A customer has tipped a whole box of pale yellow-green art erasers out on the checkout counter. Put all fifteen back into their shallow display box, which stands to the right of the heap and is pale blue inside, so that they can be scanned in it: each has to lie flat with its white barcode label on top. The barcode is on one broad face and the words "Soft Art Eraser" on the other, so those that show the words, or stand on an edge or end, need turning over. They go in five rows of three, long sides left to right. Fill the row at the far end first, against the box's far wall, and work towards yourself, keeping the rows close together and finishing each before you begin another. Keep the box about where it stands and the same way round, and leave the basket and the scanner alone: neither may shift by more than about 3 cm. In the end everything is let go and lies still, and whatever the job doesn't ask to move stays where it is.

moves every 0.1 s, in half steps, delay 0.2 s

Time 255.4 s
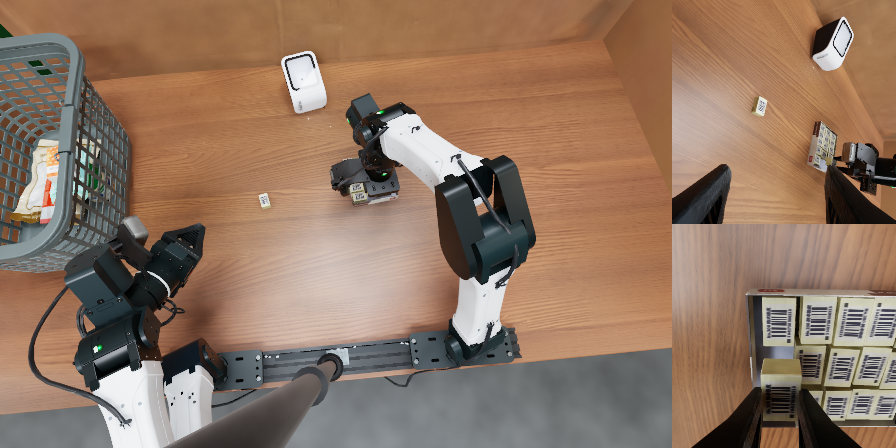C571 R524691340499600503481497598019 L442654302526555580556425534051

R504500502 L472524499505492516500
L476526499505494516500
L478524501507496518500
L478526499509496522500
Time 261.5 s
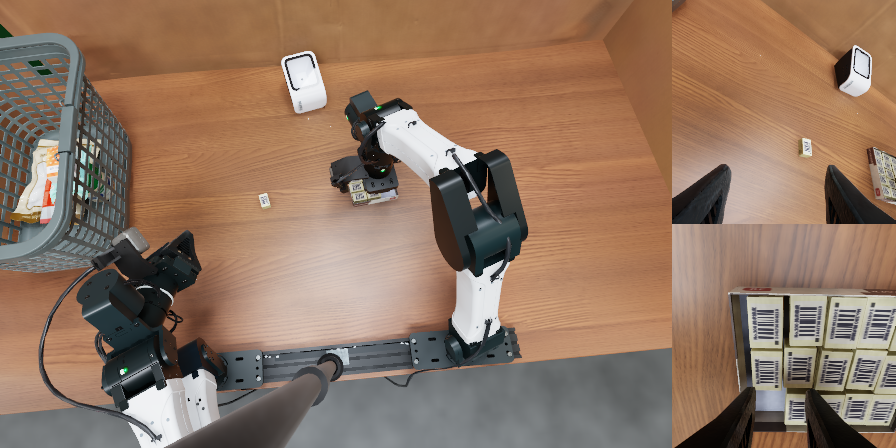C571 R524690342500600502482498598030 L433659301504548588584451523051

R450490502506542502500 L496484502499520558500
R432506495504548502500 L496482500499520558500
R422512494502552502500 L496480500499520558500
R420512492502556502500 L492478500499516552500
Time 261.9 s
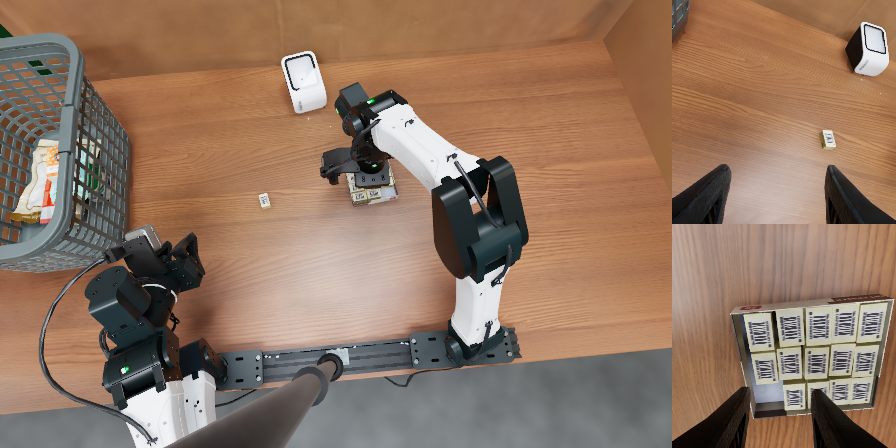C571 R517686341499600505497495600033 L433660301500550586595474515051

R422506490502558504500 L488474499500512546500
R424504488502558504500 L490472500502508532500
R424502490502560504500 L496474500503506520500
R422504492504560504500 L500476500503504512500
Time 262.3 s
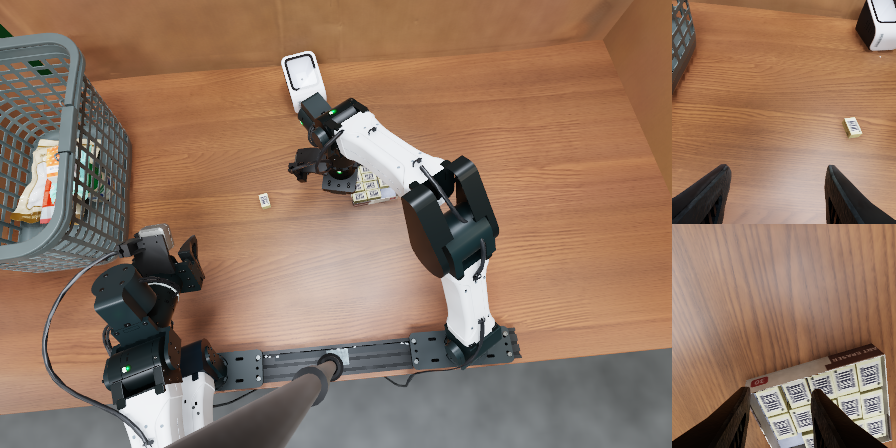C571 R502688340499600507520494598033 L432661301495552585599494510051

R422504492504560506500 L502474500504504508500
R422502492504562506500 L504474500504504506500
R424502494504562508500 L504474500506504504500
R422504498504564508500 L504480502504502504500
